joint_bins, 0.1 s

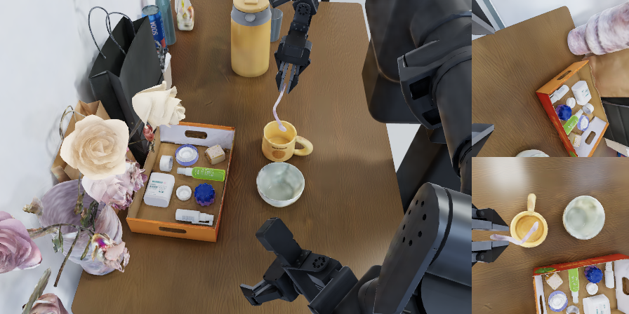R joints -66 -58 87 -147 -96 73 -36, 209 -118 215, 15 26 -95, 98 -20 10, 14. L joints 38 106 -40 -117 62 -31 11, 263 359 151, 58 -40 -71, -57 -82 0, 106. Camera 275 698 950, 5 -61 -79, -100 -7 -1

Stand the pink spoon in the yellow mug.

132 129 131 129 137 127 130 0 128 128 128 128 128 128 128 252
